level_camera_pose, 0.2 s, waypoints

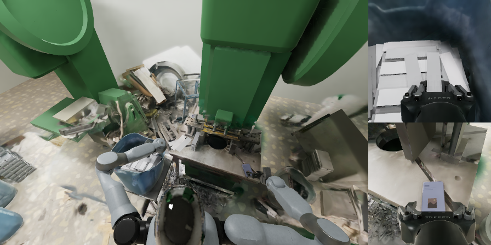R 533 1172 505, -5 79 61, 100 0 8, 84. L -349 1124 647, -52 82 23, 41 0 91, 35. Camera 1238, -1 74 67, 100 2 0
R633793376495579561600500508084 L413781412448582523541500591035

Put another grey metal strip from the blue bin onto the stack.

R633793376495579562600500508085 L413776411448582523541500591024
